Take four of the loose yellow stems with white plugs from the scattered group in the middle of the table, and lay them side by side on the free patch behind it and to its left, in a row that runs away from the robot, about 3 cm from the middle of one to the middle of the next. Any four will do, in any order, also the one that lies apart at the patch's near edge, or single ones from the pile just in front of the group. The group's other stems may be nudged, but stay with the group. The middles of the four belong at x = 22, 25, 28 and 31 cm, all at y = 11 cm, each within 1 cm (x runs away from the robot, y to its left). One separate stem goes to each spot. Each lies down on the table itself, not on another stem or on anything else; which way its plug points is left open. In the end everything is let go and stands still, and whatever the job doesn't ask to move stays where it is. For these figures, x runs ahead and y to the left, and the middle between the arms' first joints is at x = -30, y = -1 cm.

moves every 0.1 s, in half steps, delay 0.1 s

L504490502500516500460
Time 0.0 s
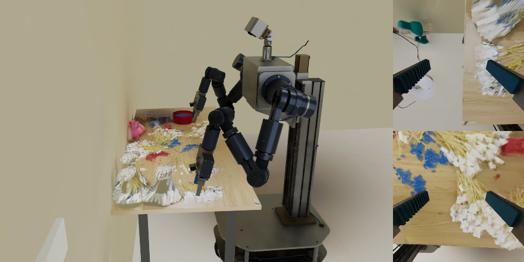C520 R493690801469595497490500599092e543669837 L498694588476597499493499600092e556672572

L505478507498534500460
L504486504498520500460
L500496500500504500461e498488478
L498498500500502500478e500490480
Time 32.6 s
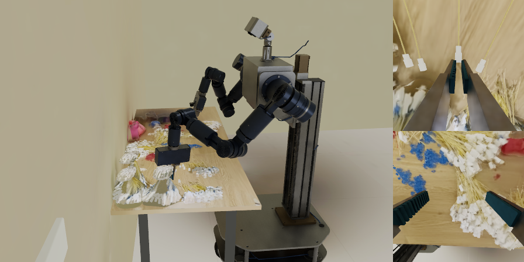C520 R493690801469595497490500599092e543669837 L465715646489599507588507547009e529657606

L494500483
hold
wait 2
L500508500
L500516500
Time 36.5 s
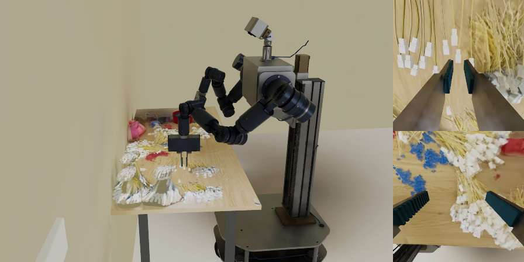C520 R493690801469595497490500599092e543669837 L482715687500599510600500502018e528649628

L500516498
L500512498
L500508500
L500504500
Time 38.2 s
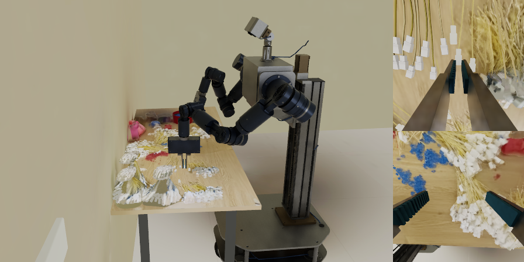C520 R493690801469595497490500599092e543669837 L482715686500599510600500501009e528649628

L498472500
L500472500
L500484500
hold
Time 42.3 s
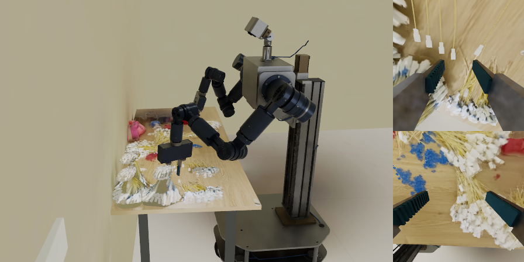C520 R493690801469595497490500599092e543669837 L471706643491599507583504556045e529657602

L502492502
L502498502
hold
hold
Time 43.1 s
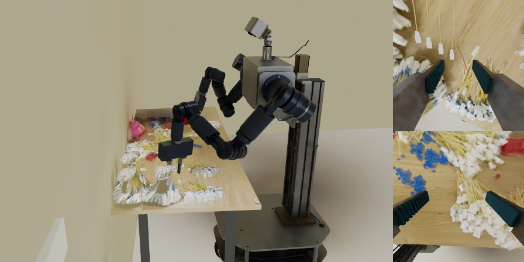C520 R493690801469595497490500599092e543669837 L471705644491599507583504556045e529657603

hold
hold
hold
hold
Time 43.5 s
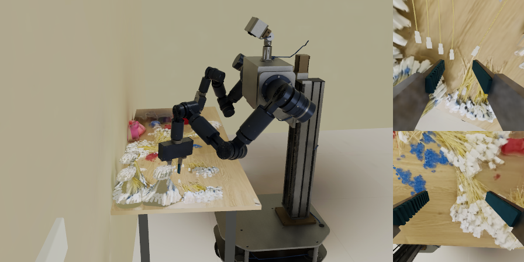C520 R493690801469595497490500599092e543669837 L471705644491599507583504556045e529657603

hold
hold
hold
hold
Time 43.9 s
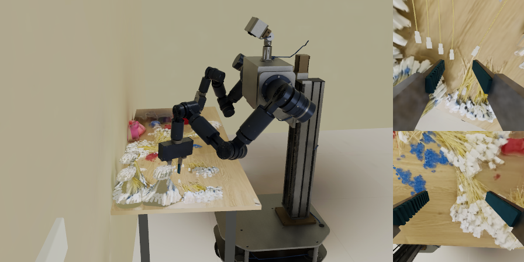C520 R493690801469595497490500599092e543669837 L471705644491599507583504556045e529657603

done
